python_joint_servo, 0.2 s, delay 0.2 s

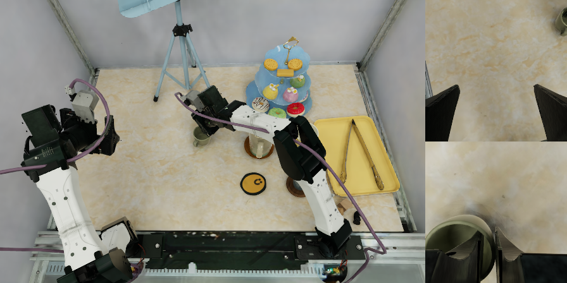R joints 42 129 102 -23 -4 -7, 412 83 35, 40 49 -78, 77 -64 0, 12. L joints 27 55 72 -61 33 28, 248 346 272, 78 -21 -59, -25 -97 0, 87. Camera -160 12 950, 49 4 -87, 1 -100 -4
right.servo_j([0.738, 2.260, 1.776, -0.401, -0.078, -0.131])
right.gripper.move(0.012)
left.servo_j([0.470, 0.966, 1.250, -1.061, 0.584, 0.483])
left.gripper.move(0.087)

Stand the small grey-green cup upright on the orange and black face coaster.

right.servo_j([0.745, 2.232, 1.855, -0.513, -0.063, -0.123])
right.gripper.move(0.000)
left.gripper.move(0.088)
